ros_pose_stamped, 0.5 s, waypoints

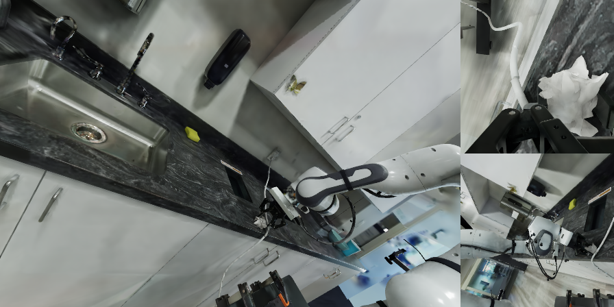R 396 -139 17, 0 0 -100, 99 12 0, 50. Camera 171 612 362, 63 -73 -28, -43 -62 66
pose: {position: {x: 0.3965, y: -0.1393, z: 0.0174}, orientation: {x: -0.665, y: -0.747, z: 0.000, w: 0.000}}
gripper: {position: 0.0498}

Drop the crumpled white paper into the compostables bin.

pose: {position: {x: 0.4384, y: -0.1447, z: 0.0539}, orientation: {x: -0.666, y: -0.746, z: 0.000, w: 0.003}}
gripper: {position: 0.0098}
